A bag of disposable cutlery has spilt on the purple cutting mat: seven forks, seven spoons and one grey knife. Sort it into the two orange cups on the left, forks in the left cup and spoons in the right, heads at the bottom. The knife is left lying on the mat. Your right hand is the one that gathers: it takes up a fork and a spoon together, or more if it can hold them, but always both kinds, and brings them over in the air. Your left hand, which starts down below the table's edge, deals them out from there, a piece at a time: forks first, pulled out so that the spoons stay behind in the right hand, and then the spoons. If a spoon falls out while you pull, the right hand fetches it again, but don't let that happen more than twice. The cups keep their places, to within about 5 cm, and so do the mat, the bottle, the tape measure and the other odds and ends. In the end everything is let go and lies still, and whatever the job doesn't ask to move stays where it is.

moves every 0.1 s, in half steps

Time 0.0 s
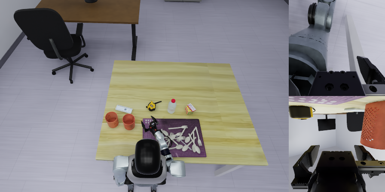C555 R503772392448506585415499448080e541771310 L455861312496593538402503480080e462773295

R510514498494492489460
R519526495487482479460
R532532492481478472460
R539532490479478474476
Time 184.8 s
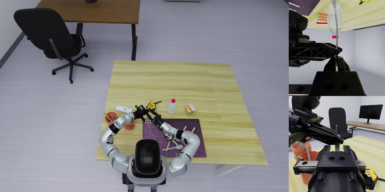C555 R504748392428500570570498572029e570731336 L509744393579531553444500583002e441739339

R547524470491504490500
R537522468491502492500
R517540486485502485500
R513560505478506475500
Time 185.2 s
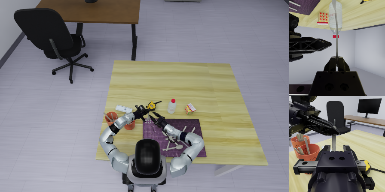C555 R510752389430509571571497570029e574728333 L509744393579531553445500583002e441739339

R526572515472512469500
R533576514468514467500e492474509
R537576509468514467500e492474508
R542578505467514466500
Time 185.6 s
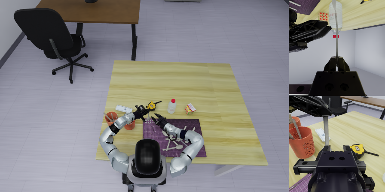C555 R514762391439533572574494566029e573724335 L509744393579531553445500583002e441739339

R543578497466512468500
R544572493466512468500
R547568487466512468500
R549566482464510467500
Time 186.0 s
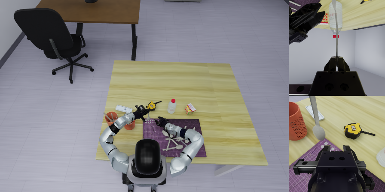C555 R521773390452556567577491563029e572721335 L509744393579531553445500583002e441739339

R550562474463510469500
R552558470463510469500
R553554462462508471500
R555550458462506471500
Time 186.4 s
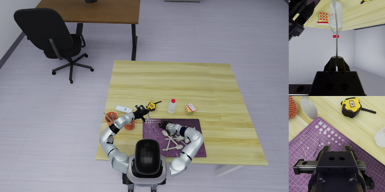C555 R529781385466576555578490562029e570718336 L509744393579531553445500583002e441739339

R555546452462506471500
R557540448462506471500
R555534443460504472500
R555530438460504472500
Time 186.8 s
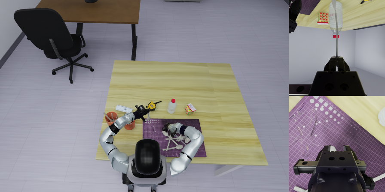C555 R537785377481590538577490563029e569714336 L509744393579531553445500583002e441739339

R556526435459504474500
R556522430459502474500
R552518433461500475500
R547514440466500479500
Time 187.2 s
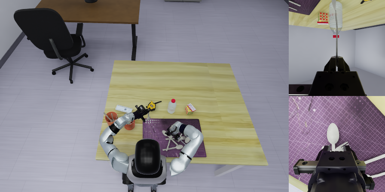C555 R545787366494598518576493565029e568711336 L509744393579531553445500583002e441739339

R541512450471502481500
R529508467481502488500
R525506472485502489500
R524504473486502492500
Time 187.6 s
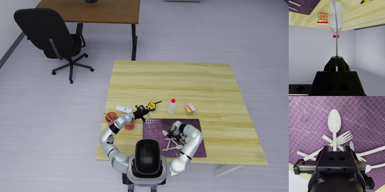C555 R548787362500600508575495566029e567710336 L509744393579531553445500583002e441739339

R524504473486500492500
R522504474486500492500
R523504477489500491500
R522504479489500491500
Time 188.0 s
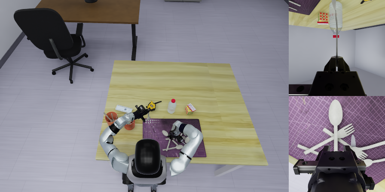C555 R550787358503600502575497566029e567710336 L509744393579531553445500583002e441739339

R520504478488500493500
R519504480490500493500
R518504488494500493500
R514504493496500494500
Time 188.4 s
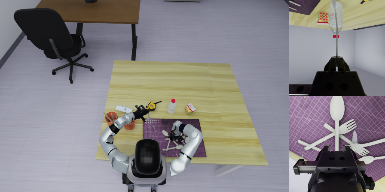C555 R551787356504600498574498567029e567709336 L509744393579531553445500583002e441739339

R514504493496500494500
R511504494
R512504497
R510504498
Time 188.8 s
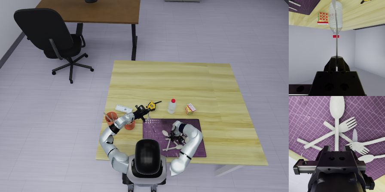C555 R552787356506600497574498567029e566709336 L509744393579531553445500583002e441739339

R507502499
hold
hold
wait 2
L500488500
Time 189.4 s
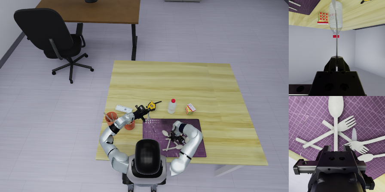C555 R553787356507600497574497567029e566709336 L509744393579531552445500583002e441739339

L500476500
L498470499
L495470502
L495470502
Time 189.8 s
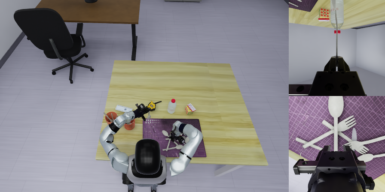C555 R553787356507600497574497567029e566709336 L510738393580530552446500584002e442736340

L495470502
L495472502
L494472504
L494484504
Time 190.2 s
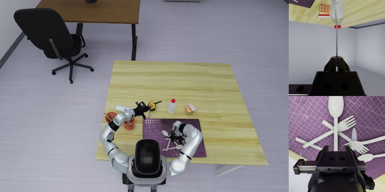C555 R553787355507600497574497567029e566709336 L510733392580530552446500584002e443733342

L494494504
L494502504
L494500504
L494500504
L494500504
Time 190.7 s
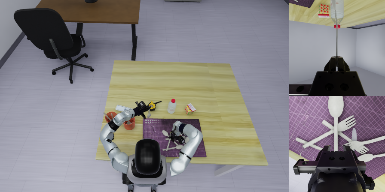C555 R553787355507600497574497567029e566709336 L510732393580531552445500584002e443732342

L496500505
hold
hold
hold
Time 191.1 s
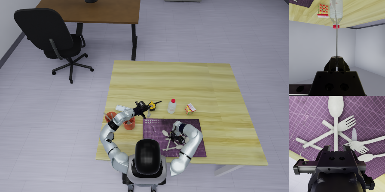C555 R553787355507600497574497567029e566709336 L509732393579531552445501583002e442732342

hold
L488498502e493498495
L456490505498494499500e478492484
L417476506496488498500e459484469
L386462497496484498500e444476452
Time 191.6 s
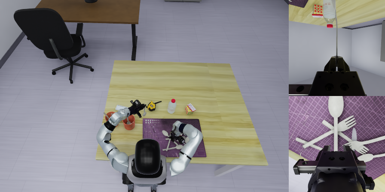C555 R553787355507600497574497567029e566709336 L499729395576531557440500580002e437730338

L376452484497484497500e441470440
L380446471499486497500e446466433
L400446459499490497500e457466434
L425454457498494499500e470470444
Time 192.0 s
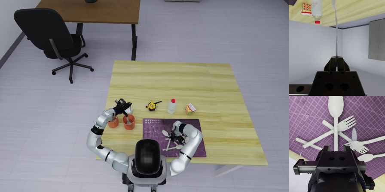C555 R553787355507600497574497567029e566709336 L477719390569531565431499573002e428723327

L457470469498498499500e483480462
L483490484e492494483
L496502494
L499504497
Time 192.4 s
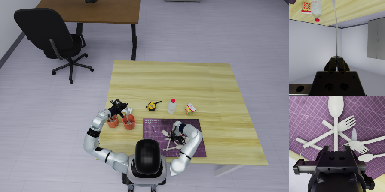C555 R553787355507600497574497567029e566709336 L473716387569531566431499572002e426721323

L498508499
L498508499
L498508499
hold
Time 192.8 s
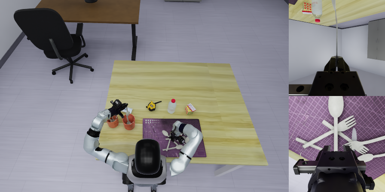C555 R553787355507600497574497567029e566709336 L473716387569531565431500573002e426721323

hold
hold
hold
L499508506e500504500
L497530518500496500500e499516502
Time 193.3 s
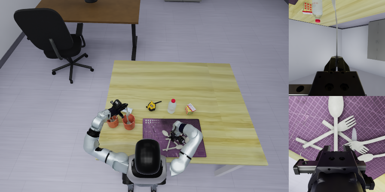C555 R553787355507600497574497567029e566709336 L473718388569531565431501573002e426722323

L492564534e498532499
L489598541502494501500e497546497
L491614535506496502500e497556492
L498622521506500502500e497560486
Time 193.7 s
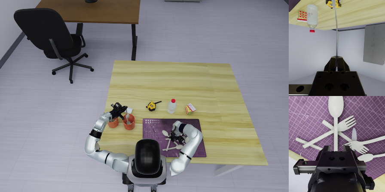C555 R553787355507600497574497567029e566709336 L470737393567533567428504570001e426730321

L504618502507504503500e500558480
L507606488509506504500e499550476
L513582479509508504500e499540476
L513548484508506501500e500524485
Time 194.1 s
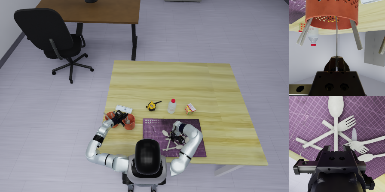C555 R553787355507600497574497567029e566709336 L471756391568532566429503571001e425739317

L510518491506506501500e501512494
L508502497
L505500498
hold
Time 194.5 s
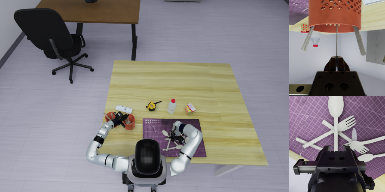C555 R553787355507600497574497567029e566710336 L471757390569531566431501572002e426740317

hold
R499510502
R499520502
R498522504
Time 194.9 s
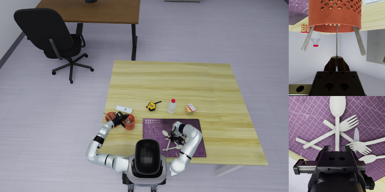C555 R553790355506600495574499567029e566711337 L472757390569531566431501572002e426740317

R499518506
R501516507
R501516507
R503516508
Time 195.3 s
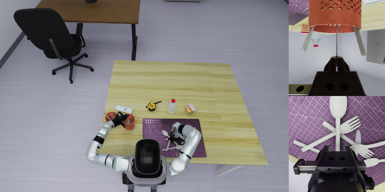C555 R552793355506600495574499567029e566713338 L472757390569531566431501572002e426740317

R501514507
R501508507
R501504507
R502500505
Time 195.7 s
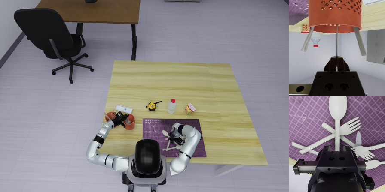C555 R552794355506600495574499567029e566714338 L472757390569531566431501572002e426740317

R502500505
R502500505
R502500505
R502500505
hold
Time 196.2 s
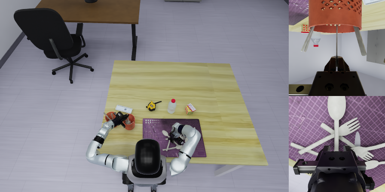C555 R553794355507600496574498567029e565714338 L472757390569531566431501572001e426740317

hold
hold
hold
R500500500502500501470 L500500500500498500540
R500500500502500501470 L500500500500498500540
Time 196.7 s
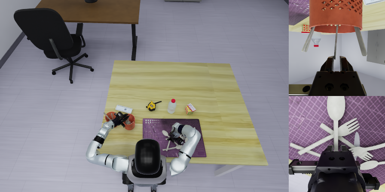C555 R553794356507600497574497567016e565714338 L472757390569531565431501572012e426740317

R499500497499500502484 L500498500500500500540
R501500498499500502492 L499498502500500500525
R501500498500502500492 L497498501500500500512
R501500498500502500492
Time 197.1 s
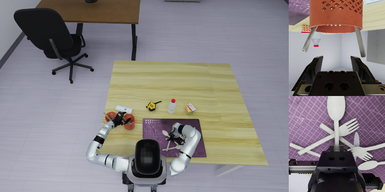C555 R553794356506600497574497567008e566714338 L472757390569531566431501572055e426740316

hold
hold
hold
hold
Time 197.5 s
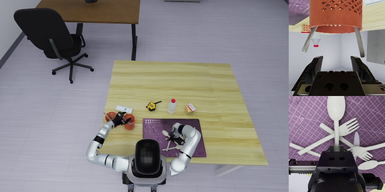C555 R553794356506600497574497567008e566714338 L472757390569531566431501572056e426740316

hold
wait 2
R500488500
R500476500
R496474500502516501492
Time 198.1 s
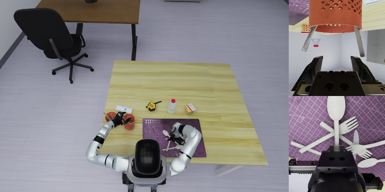C555 R553792355506600497575497566008e566713338 L472757390569531566431501572055e426740316

R491480501501532503492
R487488501503542503492
R486492507503544503492
R485494509506546502492
